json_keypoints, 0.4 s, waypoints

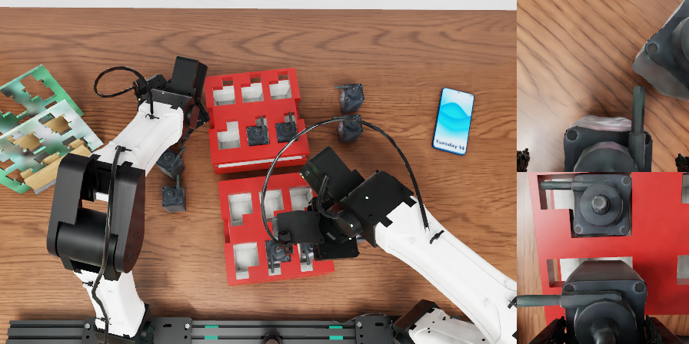R 163 -76 133, -5 22 -97, 99 10 -3, 42. L 426 211 64, 35 27 -89, 58 -81 -2, 75. Camera 31 31 903, 32 0 -95, -1 -100 0
{"right": {"points": [169.7, -102.6, 249.8, 132.7, -79.4, 133.9, 194.3, -73.4, 131.9]}, "left": {"points": [383.7, 178.1, 170.8, 453.9, 172.6, 62.7, 398.6, 249.4, 64.3]}}

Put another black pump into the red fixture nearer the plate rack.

{"right": {"points": [169.9, -102.7, 249.9, 153.7, -77.3, 133.3, 173.6, -75.4, 132.7]}, "left": {"points": [385.0, 177.5, 172.9, 454.7, 172.5, 65.2, 402.3, 246.7, 66.2]}}
